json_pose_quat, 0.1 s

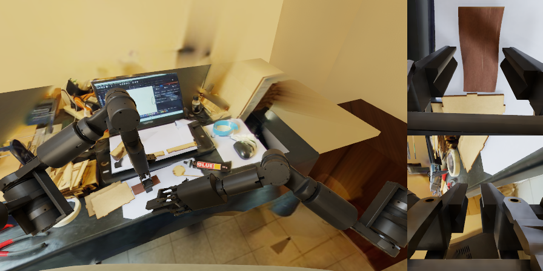R 391 134 90, 1 87 -49, -1 -49 -87, 13. L 523 205 13, 1 0 -100, -83 -56 0, 49. Base. Camera 116 -1 598, 75 0 -66, 1 -100 1
{"right": {"position": [0.391, 0.134, 0.090], "rotation": [0.504, -0.864, 0.007, -0.004], "gripper": 0.013}, "left": {"position": [0.523, 0.205, 0.013], "rotation": [0.001, -0.882, 0.471, -0.004], "gripper": 0.049}, "base": [0.000, 0.000, 0.000]}

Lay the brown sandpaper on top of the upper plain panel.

{"right": {"gripper": 0.014}, "left": {"position": [0.523, 0.205, 0.010], "gripper": 0.050}, "base": [0.000, 0.000, -0.001]}
